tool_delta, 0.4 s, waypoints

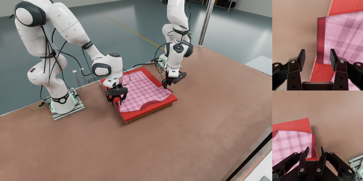R -134 778 763, -4 99 -15, -97 -7 -25, 51. L 241 775 955, -4 99 16, -76 8 -65, 51. Camera 878, 0 65 76, 100 0 0

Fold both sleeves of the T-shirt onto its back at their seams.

R500498502500500500449 L502504504499500499449
